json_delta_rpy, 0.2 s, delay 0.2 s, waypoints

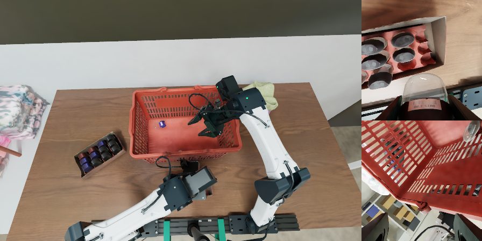R 332 -10 300, -6 71 -71, -58 -60 -55, 58. L 133 -4 186, 16 -29 -94, -5 -96 28, 40. Camera 46 59 916, 46 -2 -89, -3 -100 0

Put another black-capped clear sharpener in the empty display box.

{"right": {"position": {"x": 0.3, "y": -0.7, "z": 0.5}, "rotation": {"roll": 0.0, "pitch": 0.3, "yaw": 0.0}, "grip": 0.65}, "left": {"position": {"x": -12.1, "y": -0.2, "z": -45.9}, "rotation": {"roll": 3.3, "pitch": 5.4, "yaw": 6.8}, "grip": 0.38}}
